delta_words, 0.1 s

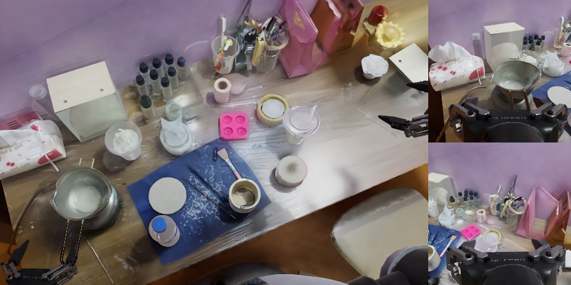R 370 685 369, -59 58 56, 69 1 72, 102. L -346 819 101, 2 54 84, 100 0 -2, 102. Camera 999, 0 93 37, 100 0 0

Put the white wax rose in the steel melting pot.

L right 12 up 1 away 6 tipaway 1
